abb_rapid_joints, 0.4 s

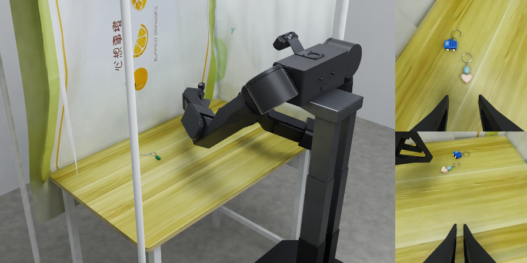R joints -1 7 30 -110 9 -41 61, 396 -144 80, 78 -14 -61, -19 -98 0, 9. L joints 48 3 -38 50 26 -32 -55, 567 -92 75, 28 -53 -80, -88 -47 0, 38. Camera -795 1345 1044, 61 -64 -47, -72 -69 0
T_ROB_R: MoveAbsJ [-0.6,6.8,30.4,-110.5,9.0,-40.9,60.8], vmax, fine, tool0;
T_ROB_R: g_MoveTo 8.8;
T_ROB_L: MoveAbsJ [47.9,3.5,-37.5,49.5,26.1,-31.6,-55.5], vmax, fine, tool0;
T_ROB_L: g_MoveTo 37.7;

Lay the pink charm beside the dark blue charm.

T_ROB_R: g_MoveTo 10.3;
T_ROB_L: MoveAbsJ [47.2,2.6,-37.6,51.3,26.8,-32.3,-55.7], vmax, fine, tool0;
T_ROB_L: g_MoveTo 38.5;
